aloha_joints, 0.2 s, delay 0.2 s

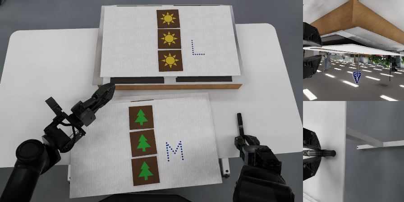R joints 21 -4 -13 -133 -164 -67 -25, 355 -359 17, 61 -7 -79, -1 99 -10, 15. L joints -3 25 -10 -80 107 36 -15, 514 121 100, 75 -65 -5, 6 0 100, 19. Camera 168 -16 867, 36 0 -93, 1 -100 1
[-0.057, 0.442, -0.166, -1.391, 1.860, 0.620, -0.267, 0.19, 0.359, -0.070, -0.233, -2.314, -2.865, -1.176, -0.439, 0.15]

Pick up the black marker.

[0.020, 0.396, -0.132, -1.542, 1.944, 0.560, -0.071, 0.20, 0.419, -0.193, -0.109, -2.417, -2.769, -1.181, -0.416, 0.00]
